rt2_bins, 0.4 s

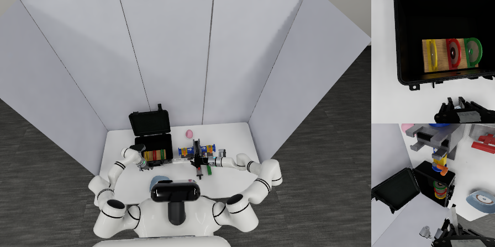R 357 -68 247, 27 87 -41, -82 -2 -58, 10. L 371 207 105, 11 -18 -98, 5 -98 18, 19. Camera -125 -44 1376, 56 -1 -83, -4 -100 -2

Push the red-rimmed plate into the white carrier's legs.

0 128 128 128 128 128 128 255 193 117 167 160 84 140 173
